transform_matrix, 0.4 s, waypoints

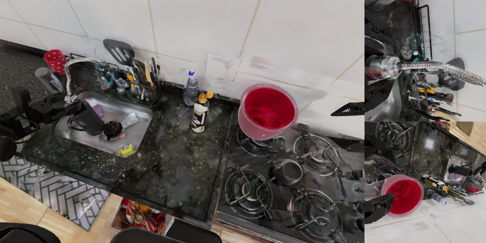R 494 -301 367, 20 65 -73, 96 3 28, 59. L 465 596 140, 89 -18 -43, -19 -98 1, 70. Camera 163 8 815, 44 14 -89, 31 -95 0
right matrix: -0.207 0.958 0.198 0.494 0.756 0.029 0.653 -0.301 0.620 0.285 -0.731 0.367; gripper: 0.059
left matrix: 0.419 -0.194 0.887 0.465 -0.076 -0.981 -0.178 0.596 0.905 0.007 -0.426 0.140; gripper: 0.070

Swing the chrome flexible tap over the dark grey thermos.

right matrix: -0.204 0.959 0.196 0.494 0.757 0.028 0.653 -0.301 0.621 0.282 -0.731 0.367; gripper: 0.060
left matrix: 0.408 -0.211 0.888 0.461 -0.091 -0.977 -0.191 0.608 0.908 -0.003 -0.418 0.145
